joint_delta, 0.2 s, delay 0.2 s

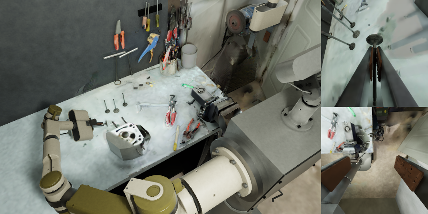R joints 27 38 -102 -67 -108 -125, 425 -380 418, -3 1 -100, -2 -100 -1, 84. L joints 21 52 -44 -137 61 125, 642 368 41, 18 -68 -71, -90 18 -40, 5. Camera -121 442 1069, 54 -31 -78, -50 -86 0

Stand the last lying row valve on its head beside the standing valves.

L477477339762378609496
